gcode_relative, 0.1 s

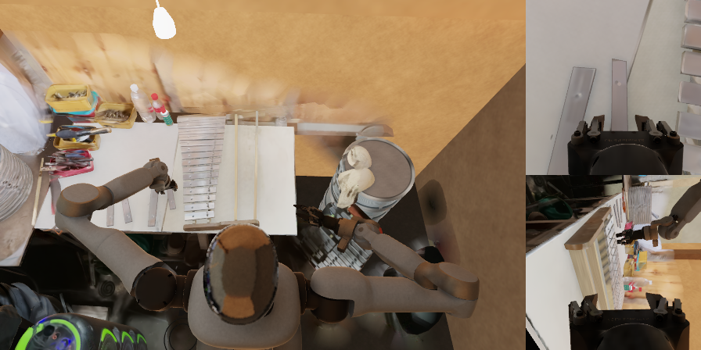R 369 -182 181, 43 87 -25, 9 23 97, 74. L 514 401 14, 20 7 -98, 31 -95 0, 49. Camera -115 -30 1385, 47 -1 -88, 2 -100 2

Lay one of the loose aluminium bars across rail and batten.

T1 G91 G1 X0.0 Y0.0 Z0.0 A0.0 B0.0 C0.0 S74.9
T2 G91 G1 X0.0 Y0.0 Z0.0 A0.0 B0.0 C0.0 S49.4
